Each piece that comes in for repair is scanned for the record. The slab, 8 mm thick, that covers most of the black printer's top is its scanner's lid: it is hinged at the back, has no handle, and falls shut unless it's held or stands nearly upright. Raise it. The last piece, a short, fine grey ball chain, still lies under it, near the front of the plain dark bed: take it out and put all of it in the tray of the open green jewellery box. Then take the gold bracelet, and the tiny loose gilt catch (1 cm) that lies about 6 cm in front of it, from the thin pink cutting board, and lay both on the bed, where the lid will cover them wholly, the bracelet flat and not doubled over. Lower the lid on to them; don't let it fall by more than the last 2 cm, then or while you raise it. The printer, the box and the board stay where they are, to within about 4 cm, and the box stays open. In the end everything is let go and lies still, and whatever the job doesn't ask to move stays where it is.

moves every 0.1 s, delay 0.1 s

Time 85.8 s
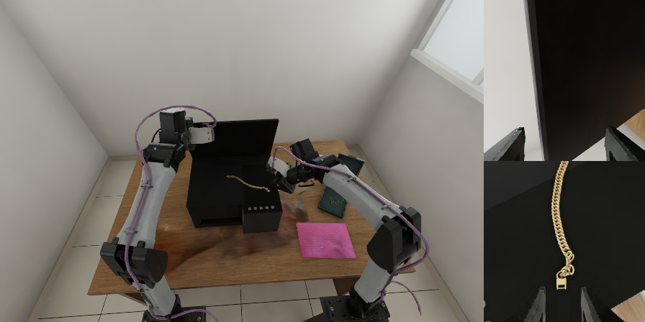C548 R528669366441577524541503591022 L451620396494540592503592461049

R543495474497509492500
R535493480499507494500
R533500478498506494500
R533507477498504493500
R537514473496504492500
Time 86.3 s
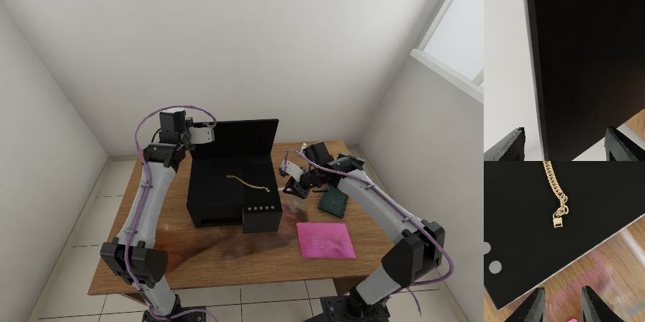C548 R541669359450583526550502587022 L451620396494540592503592461049

R536517473497502491500
R532519473498500492500
R529523472498498492500
R522517479499498494500
R522516481500498494500
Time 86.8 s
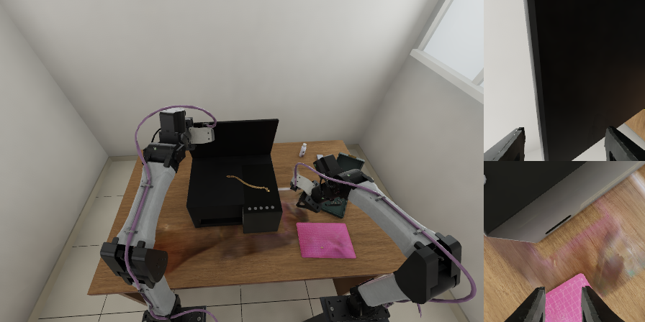C548 R554678349460589522553504585022 L451620396494540592503592461049

R523518481500498494500
R527523477499498493500
R521516483500497494500
R520515484501497494500
R521518483501497494500
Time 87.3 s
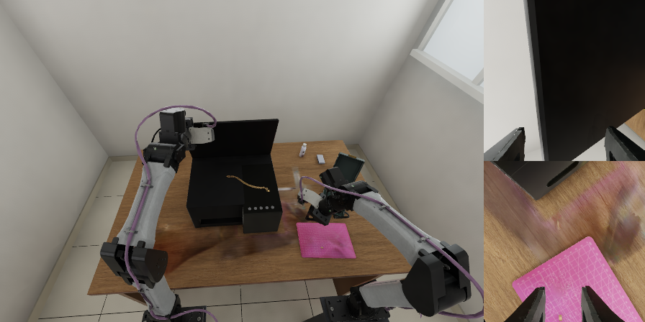C548 R562688342467593516553504585022 L451620396494540592503592461049

R526524478500497493500
R521517483500497495500
R520517485501497495500
R521518484501497494500
R525525478499497493500
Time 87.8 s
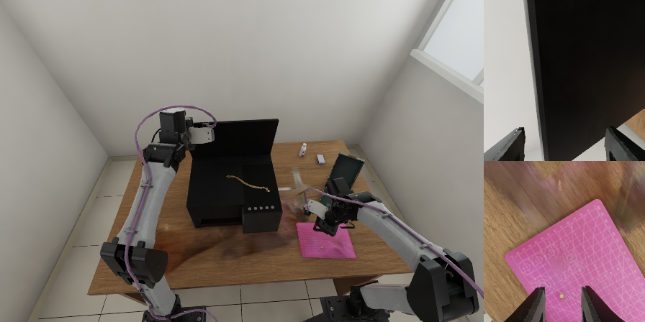C548 R570697334473596513553503585022 L451620396494540592503592461049

R520518484500497494500
R518520487500497495500
R516520489501497495500
R516523488500497495500
R513517491501497496500
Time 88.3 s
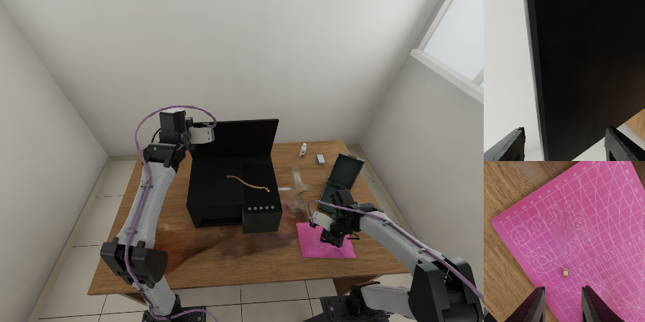C548 R578707327480598508552504585022 L451620396494540592503592461049

R508514497502497498500
R505513500503498499500
R503513500502498499500
R502513499
R502511500
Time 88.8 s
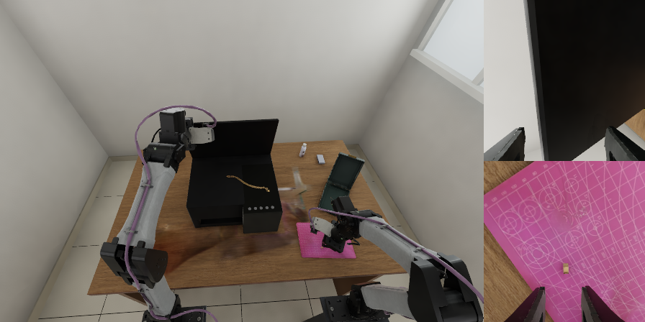C548 R580713326482598509552502586022 L451620396494540592503592461049

R502511499
R502510498
R502511498
R502509497
R502506498
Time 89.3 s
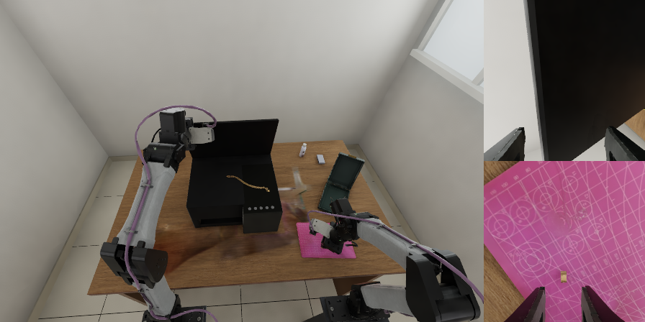C548 R580717326482598509551501586022 L451620396494540592503592461049

R502503498
R502502497
R502502496
R502502496
R501501496
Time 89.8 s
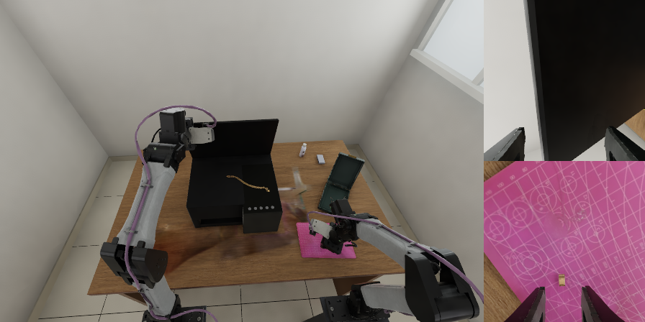C548 R581718326482598510551501586022 L451620396494540592503592461049

R501500497
R501500498
hold
hold
hold
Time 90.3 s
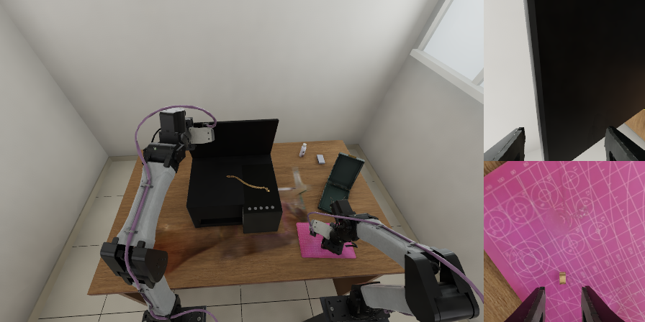C548 R581718326483598509550501586022 L451620396494540592503592461049

hold
R499504500
R499508500
R499512501
R499514503501499500500
R499510504
R499508505
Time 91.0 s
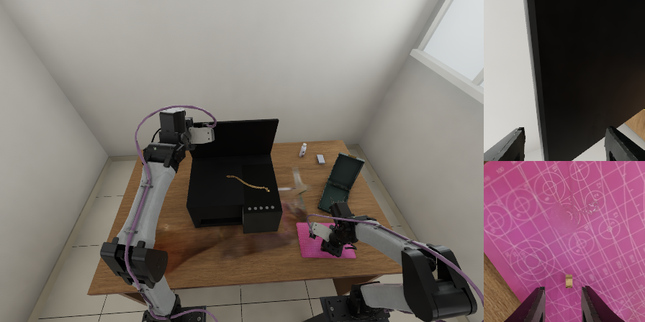C548 R581721325483598508550502586022 L451620396494540592503592461049

R498507506
R498508505
R499509503
R499508503
R499508503
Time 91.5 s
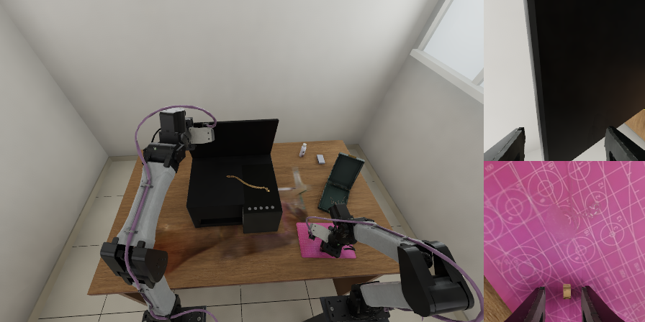C548 R581724325483598509550501587022 L451620396494540592503592461049

R499506504
R499506503
R499505503
R499506503
R499505503
R499505503
R499505503
R499505503
R499505503
R499505503
R499505503
R499505503
R499505503
R499505503500500500484
R499505503500500500484
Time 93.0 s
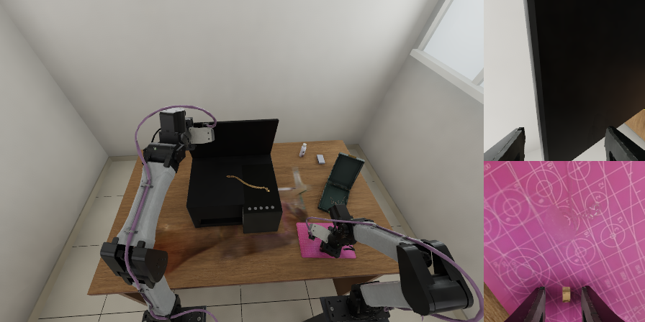C548 R581724325483598509550501587017 L451620396494540592503592461049

R499504500499500501493
R500504500
R500504500
R500504500
R500495500
R500485499
R491470507500499501500
R483455516502499503500
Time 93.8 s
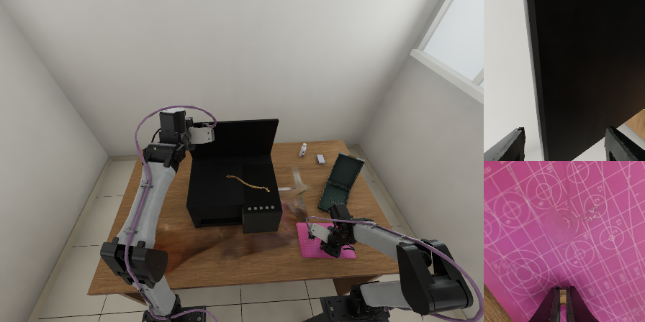C548 R581724325482598508550501587003 L451620396494540592503592461049

R472443526504498505500
R465440527503499507500
R462440523501499508500
R461442522500500509500
R461445520498500509500
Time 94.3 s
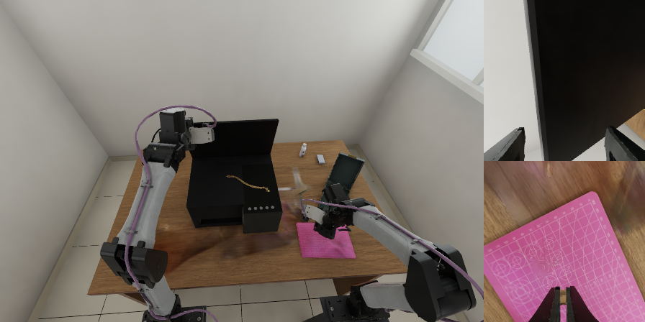C548 R569700339476596517545495589003 L451620396494540592503592461049

R460445520498500509500
R459444521498499510500
R459443521498499510500
R460444521498499510500
R460444520498499509500
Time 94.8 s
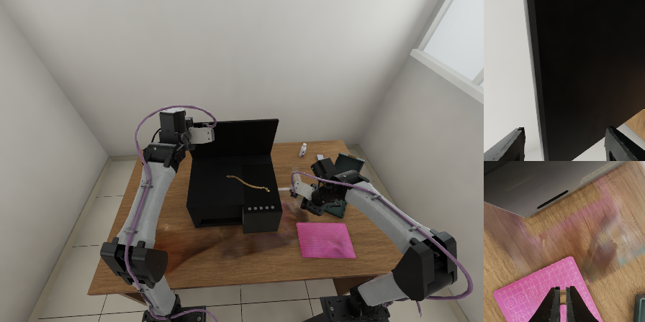C548 R555680351468593520543496590003 L451620396494540592503592461049

R472463509497499507500
R484481498496500505500
R494496490494501503500
R496497492495501502500
R495496495497500503500
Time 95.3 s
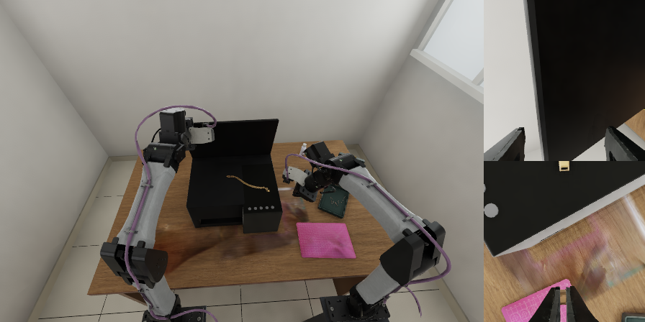C548 R548670355463591519542498591003 L451620396494540592503592461049

R494495496498500503500
R494495498
R495495500
R497496501
R499498501
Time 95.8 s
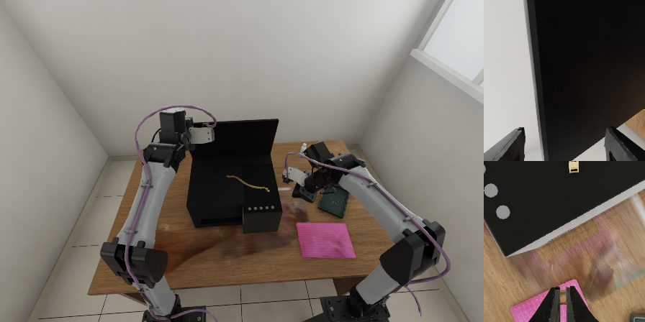C548 R546669354461591517542501591003 L451620396494540592503592461049

hold
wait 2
R485501503
R471502505
R461503507
R460503510
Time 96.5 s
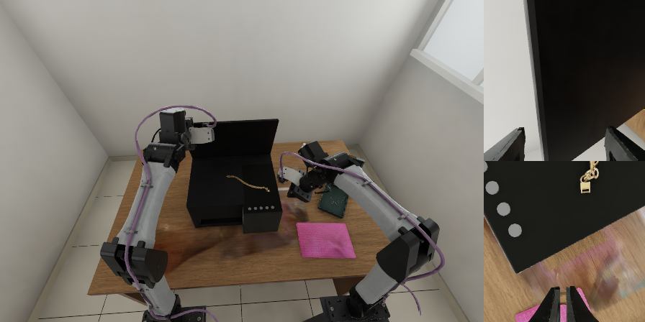C548 R538670353460591514539503592003 L451620396494540592503592461049

R462502514502504499500
R463501516503504499500
R462501516504504499500
R462502515504504499500
R463502515503504499500
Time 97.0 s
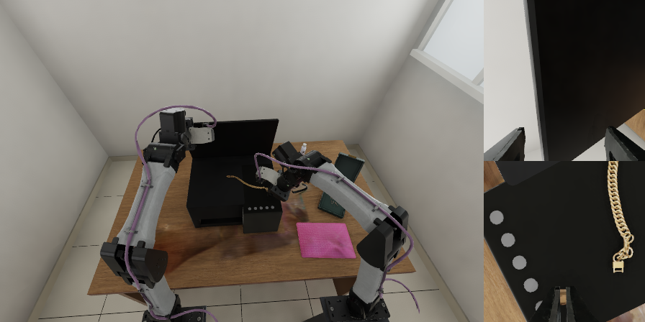C548 R520671355460591513539504592003 L451620396494540592503592461049

R464504518503504499500
R466508520503504498500
R475514520502504497500
R483518519501504497500
R495516514501504497500
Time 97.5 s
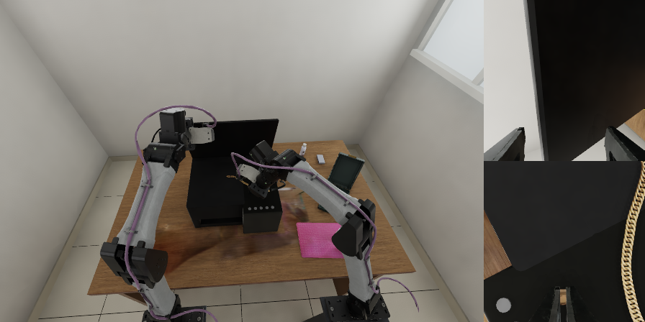C548 R506673360459590515539503592004 L451620396494540592503592461049

R500512511502503498500
R502507508503502498500
R502508508503502499500
R503509507503502498500
R504508507503502498500
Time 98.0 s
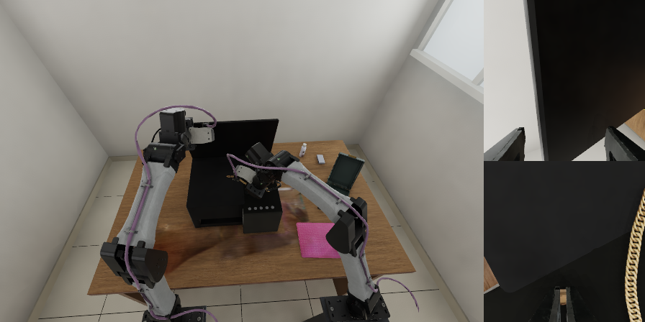C548 R504677362460591514541503591004 L451620396494540592503592461049

R503503507503502499511
R503501507503502499511
R503501506503502499507
R503501506503502499500
R503501505503501499500
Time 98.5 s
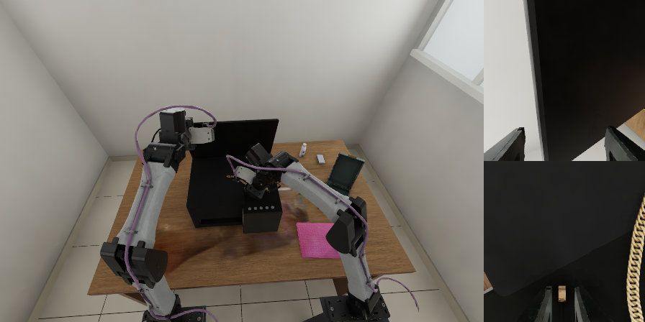C548 R504679362461591515541502591014 L451620396494540592503592461049

R502499504
R502485502
R502472500
R513464497503499505500
R524467492504499509500
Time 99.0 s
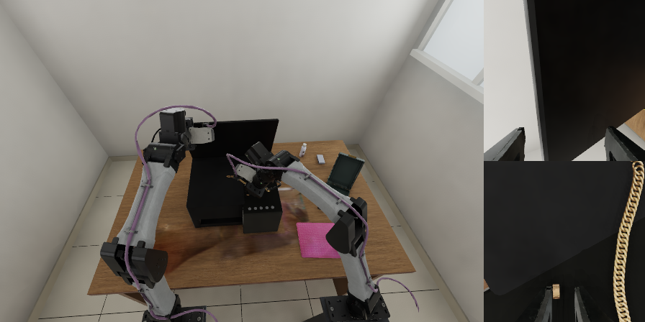C548 R504674364460590519542499591014 L451620396494540592503592461049

R537479486503498511506
R539471488507497517506
R524466494510496518500
R519465495511494520500
R519468495511493520500
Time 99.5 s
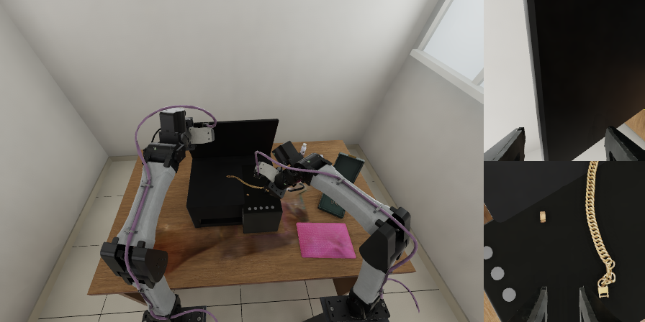C548 R521668360452584523545501589019 L451620396494540592503592461049

R517477493508493517500
R521474493509494517507
R518471493510493518507
R518474490509493517500
R510477493508494513500
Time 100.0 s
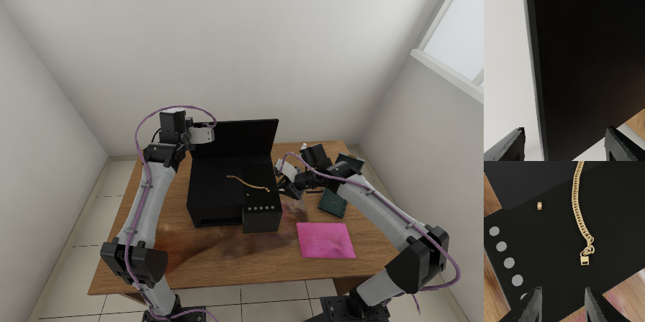C548 R534661357436571529544503590026 L451620396494540592503592461049

R505479493507493511500
R505483493506493510500
R507485492505494510500
R508485493505495509500
R505484493505495508500
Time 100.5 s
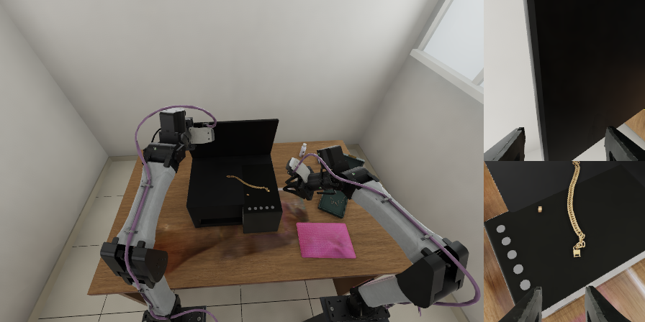C548 R538658357429564531542503591026 L451620396494540592503592461049

R503485494505495507500
R503487494505495507500
R504489493504495507500
R504489493504495507500
R501489494504496505500
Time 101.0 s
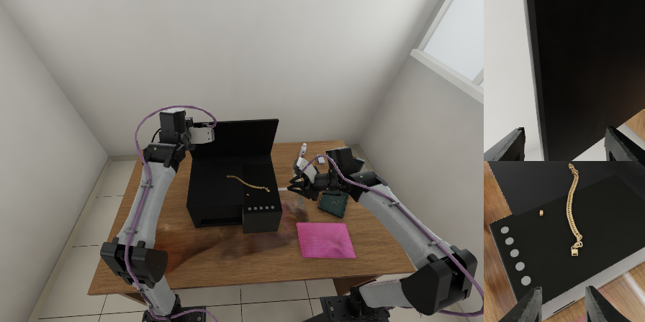C548 R542656356425558532541502591026 L451620396494540592503592461049

R498490495503496504500
R497491495503496503500
R497492496502496503500
R497492496502496503500
R497492496502496503500
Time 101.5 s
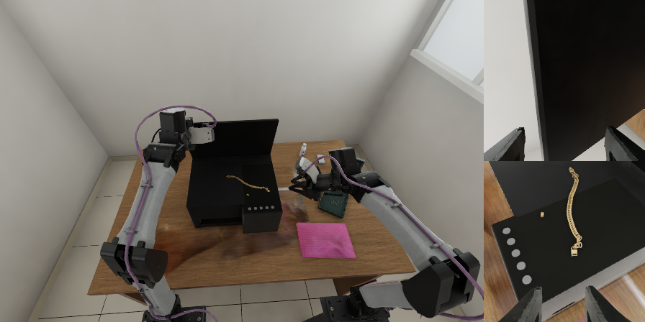C548 R542655355424557532540502591026 L451620396494540592503592461049

R498493497502497503500
R499494498502498502500
R500496499
R500498500
hold
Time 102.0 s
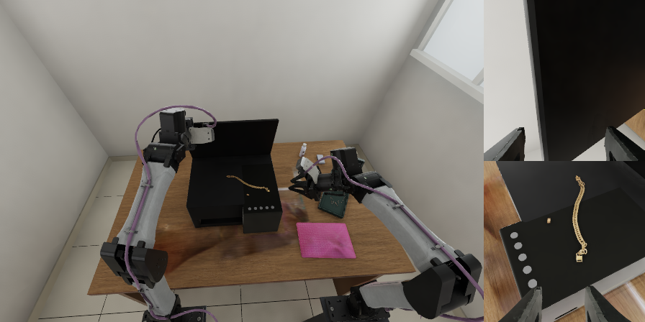C548 R541653354422554531537501593026 L451620396494540592503592461049

hold
hold
L500502502500500500494
L500503505500500500494
L500504507500500500494
L500505509
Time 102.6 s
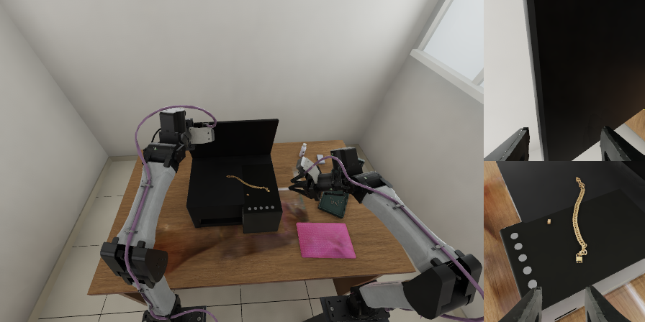C548 R541653354422554531537501593026 L451621396494540592503592460043

L500505510
L500503510
L500500507
L499499505
L499497504
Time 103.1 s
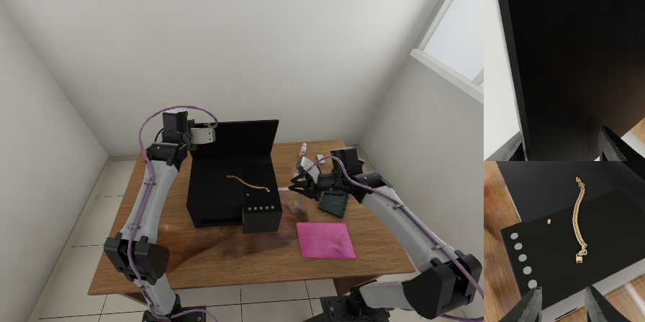C548 R541653354422554531537501593026 L451624398494541591503591459041

L499496503
L499496503
L499496503
L499496503
L499496503
L499497502
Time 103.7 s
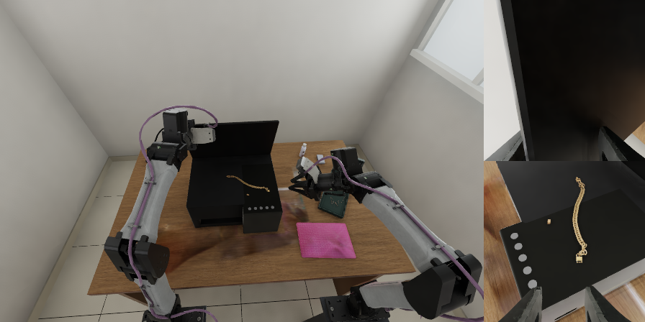C548 R541653354422554531537501593026 L451623399495541591503591459041

L499497501
L499497501
L499497501
L499497500
L499498500
L500498500
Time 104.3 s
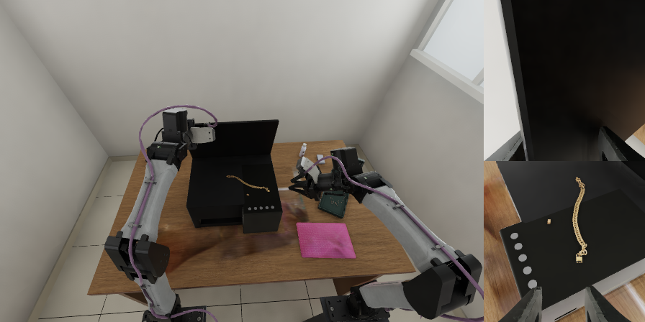C548 R542653354422554531537501593026 L451623399495540591503592460041

L500498500
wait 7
R514505500498507498500 L501502492502500500500
R529509501496513497500 L501506484
R530510500496513497500 L501508482502500500500
R534509497495516496500 L501511473502500500500
R535510495494517496500 L500514470503500501500
R531510494494515497500 L501514473
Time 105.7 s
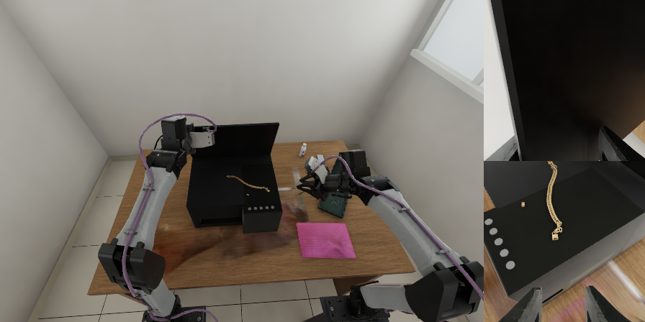C548 R553656357430558542553501585026 L450626394495536593504593465041

R534513494493516497500 L502516470
R536514495492517496500 L503519467
R531513494493515497500 L503519468
R532513494493515497500 L503519465499500500500
R533514493493516497500 L502520465498500499500
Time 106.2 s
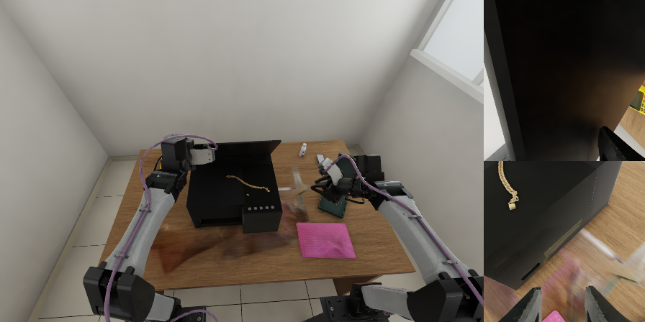C548 R565660358442563551568502574026 L451633384495535593502594465041

R532512493493515497500 L502522466
R533513493493516496500 L502525466497499499500
R534513493493517496500 L502529466497499498500
R531513493493516497500 L502528469497499498500
R534514493493517497500 L501530471496499498500
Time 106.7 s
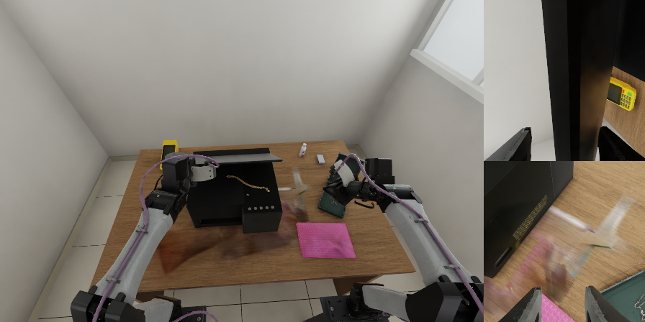C548 R578664359456569558581502558026 L452642373495539592501592461041

R535514493493517497500 L501532473497499498500
R532513493493516497500 L501529475498499498500
R533513493493517497500 L501533477
R536515493493518496500 L501534479500498498500
R531514493493516497500 L501529483
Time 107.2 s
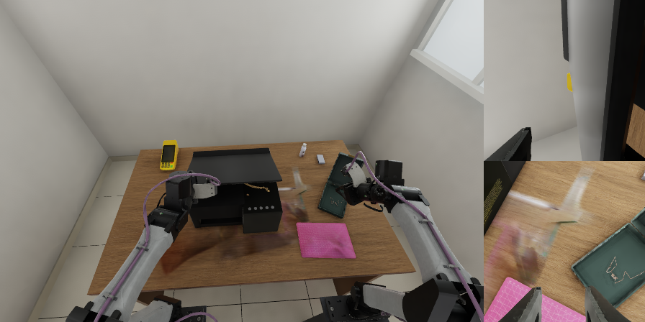C548 R592668359473574561592501540026 L453655364495543590501590457041

R519512494495510498500 L500529485
R506508495496505500500 L500529487
R501508495496503501500 L500529487
R500507495497502501500 L500527487
R500507495497501501500 L500517487
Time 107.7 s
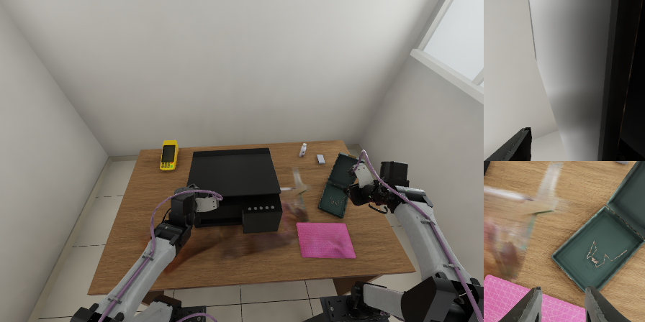C548 R598669359481576562595499530026 L453669360494544590501590456041

R499506495497501501500 L500511486502499498500
R499505496 L500506483
R499503497 L500506481
R499502498 L500505479
L500506479
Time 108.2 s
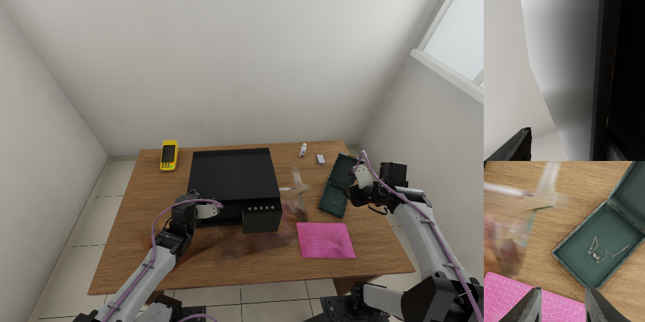C548 R598671358481578560596500529026 L454671355495541591502591459041

L499504475497499499500
L499503472495499499500
L498497472490499499500
L497494476487498500500
L497494480485498500500
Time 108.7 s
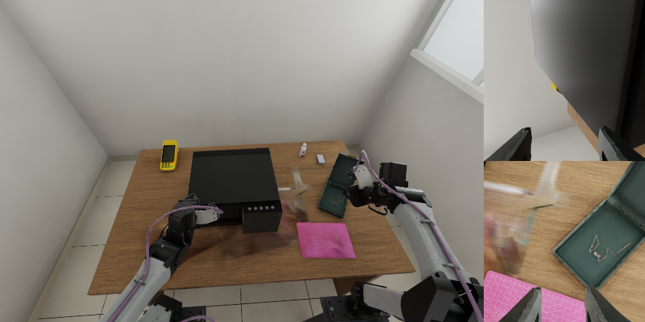C548 R598671358481578560596501529026 L455666350496541591503591459041

L497500481484498501500
L497510482483499502500
L497513483483499502500
L497514485484499502500
L498512485486500501500
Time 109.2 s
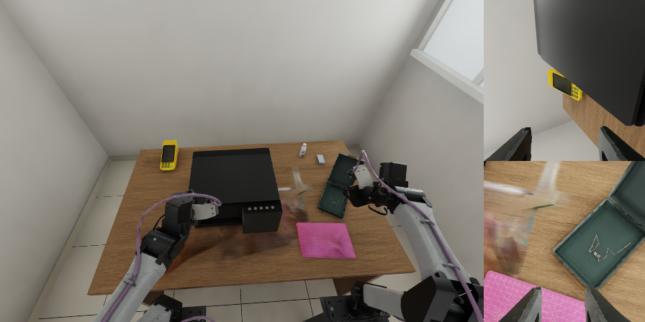C548 R598671358481578560596501529026 L454659348495549587505587451041

L498510486487500501500
L498509486487500501500
L499510487488500500500
L499513487490500500500
L499516487491500500500
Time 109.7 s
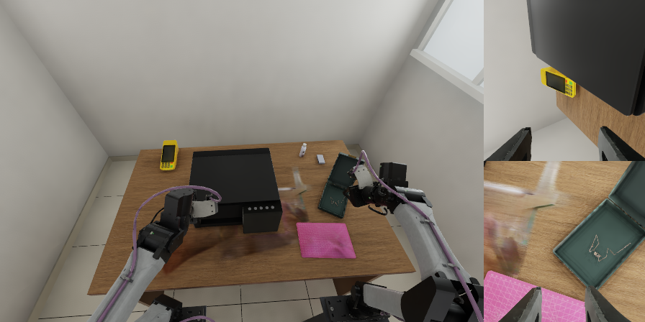C548 R598671358481578560596501529026 L454656347495554584505584446041

L499516488492500501500
L499515489493500500500
L499514490494500500500
L499512491494500500500
L499509493496500501500
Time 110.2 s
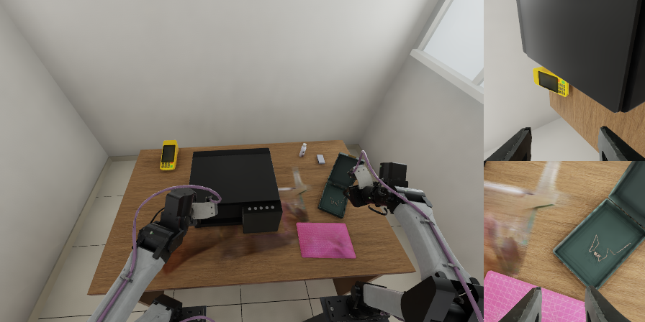C548 R598671358481578560596501529026 L454658345495558581505581442041

L499506495
L499503497
L500502499
L500502500
L500503500
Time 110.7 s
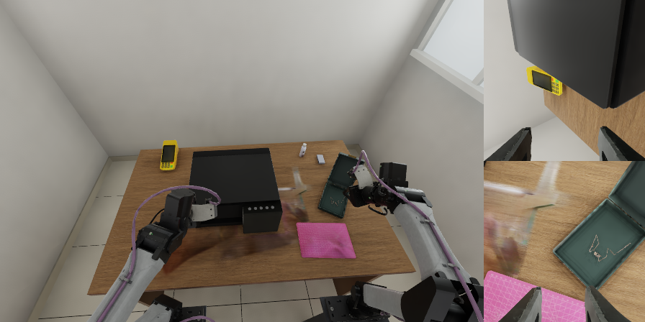C548 R598671358481578560596501529026 L454660343495560580505580440041

L501502500
hold
hold
hold
hold
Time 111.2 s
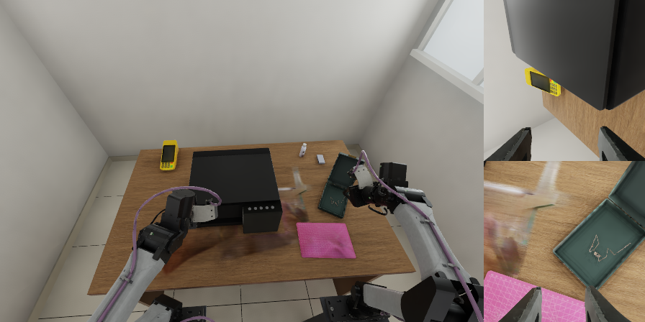C548 R598671358481578560596501529026 L454660343495561579504579439041

hold
hold
hold
hold
hold
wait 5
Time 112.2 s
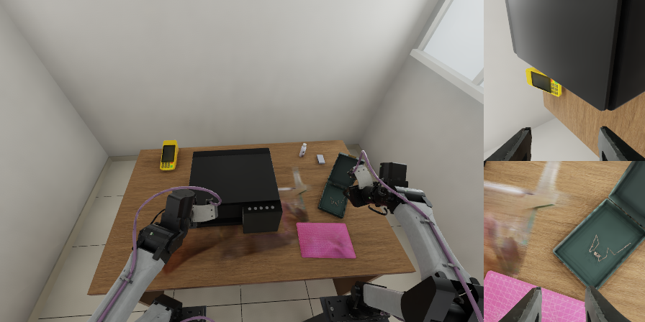C548 R598671358481578560596501529026 L454660343495560580505580440041

hold
hold
hold
hold
hold
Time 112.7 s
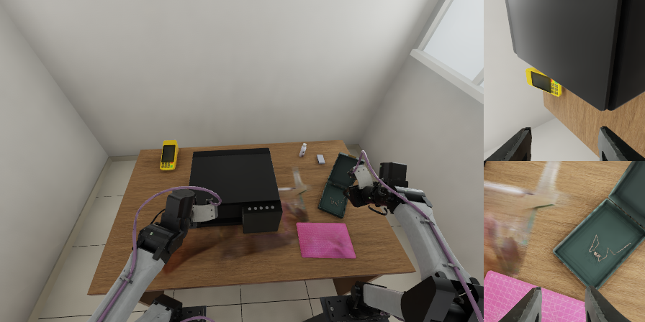C548 R598671358481578560596501529026 L454660343495560580505580440041

done
